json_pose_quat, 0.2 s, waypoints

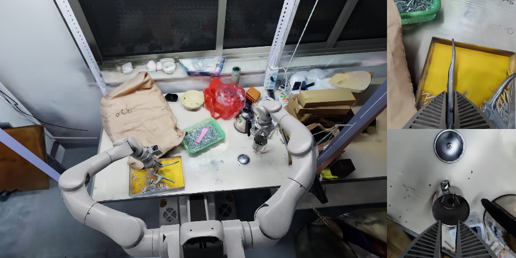R 617 -426 148, 14 -19 -97, 81 58 0, 25. L 494 208 80, 9 -33 -94, -96 -28 0, 11. Camera -136 13 1378, 56 -1 -83, -7 -100 -3
{"right": {"position": [0.617, -0.426, 0.148], "rotation": [0.105, 0.453, 0.884, -0.056], "gripper": 0.025}, "left": {"position": [0.494, 0.208, 0.080], "rotation": [0.105, 0.786, -0.593, 0.139], "gripper": 0.011}}

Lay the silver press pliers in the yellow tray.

{"right": {"rotation": [0.106, 0.452, 0.884, -0.056], "gripper": 0.024}, "left": {"position": [0.495, 0.211, 0.079], "gripper": 0.000}}
